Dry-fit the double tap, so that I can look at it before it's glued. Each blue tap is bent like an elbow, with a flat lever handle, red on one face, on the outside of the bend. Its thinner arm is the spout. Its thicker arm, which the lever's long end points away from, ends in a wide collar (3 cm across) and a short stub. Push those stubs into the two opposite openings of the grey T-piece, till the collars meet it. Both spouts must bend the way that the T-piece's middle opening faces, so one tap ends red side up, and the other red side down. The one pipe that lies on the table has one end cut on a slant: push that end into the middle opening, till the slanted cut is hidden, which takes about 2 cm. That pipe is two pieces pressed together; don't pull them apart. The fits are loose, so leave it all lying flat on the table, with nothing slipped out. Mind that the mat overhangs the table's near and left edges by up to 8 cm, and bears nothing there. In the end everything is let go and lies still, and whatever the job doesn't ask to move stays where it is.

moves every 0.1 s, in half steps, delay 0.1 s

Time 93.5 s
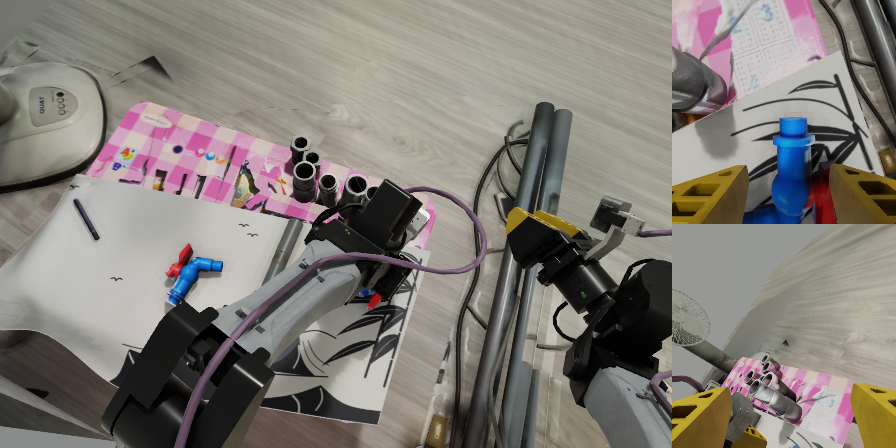C566 R568660324455512589570566527066 L524696320526591532578499438044

R507470503511506496500
R507470503511506496500
R507470503511506496500 L507518507
R507472503511504496500 L514530512
R505478503509504496500 L517538513
R505488503506502497500 L516532511
R505492503 L516522509
R502494502 L514514512
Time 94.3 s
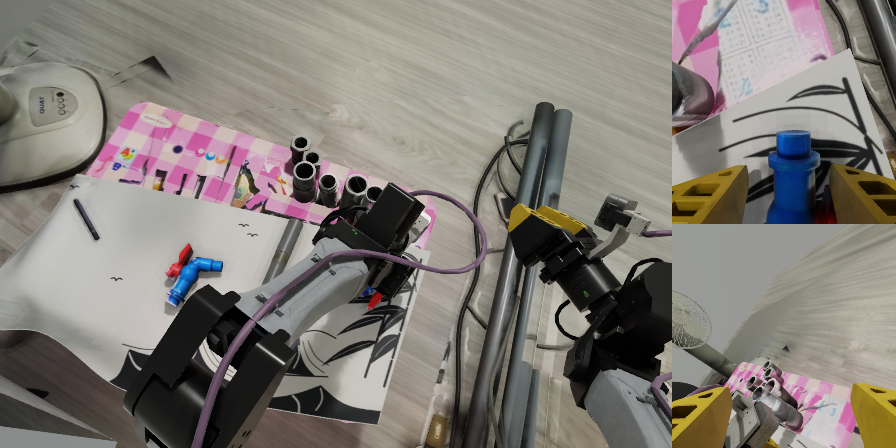C566 R568657324456509589571564529066 L526703322526592531578499438044

R502494502 L512512510
R502494502 L510512508
R502494502 L507514507
R502494502 L507514505
R502494502 L507514505
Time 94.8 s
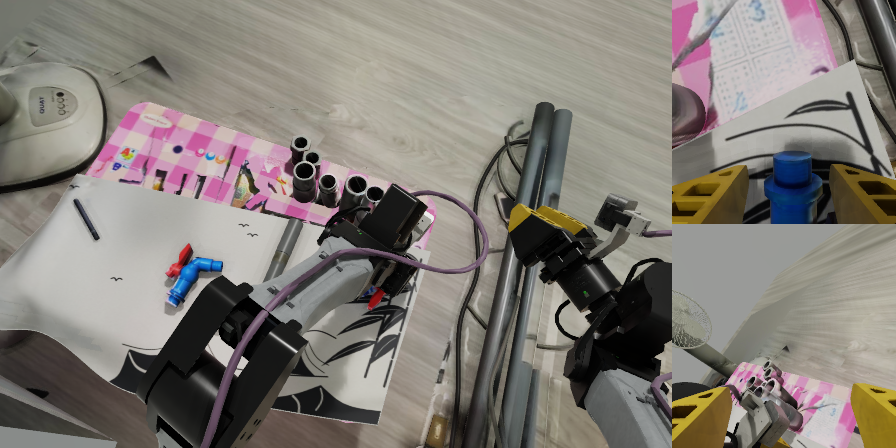C566 R568657324456509589571564529066 L528706323526591532578499438044

R502496502 L504508501
R502496502 L504504501
hold
hold
hold
